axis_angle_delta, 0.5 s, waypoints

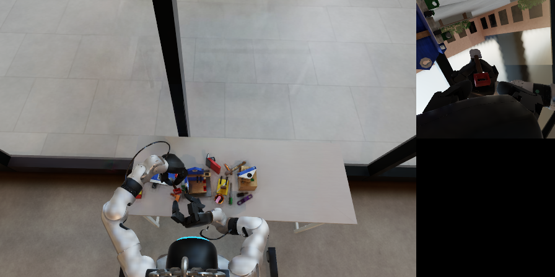R 241 55 207, 81 58 11, -59 75 30, 37, tips -21 64 130, -23 107 124, -51 43 53. L 307 90 192, -53 7 -84, 37 -88 -31, 7, tips 19 75 122, 13 83 121, 47 33 51. Camera 31 -30 1110, 45 -1 -89, 0 -100 2

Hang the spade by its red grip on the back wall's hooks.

right position: 2.8 1.2 0.3; rotation: -0.49 0.76 -0.43 2.9; gripper: 4.3; thumb: 0.0 0.1 0.0; index: 0.0 0.0 0.0
left position: 0.0 0.0 0.0; rotation: -0.45 -0.07 0.89 0.1; gripper: 0.0; thumb: 0.0 0.0 0.0; index: 0.0 0.0 0.0
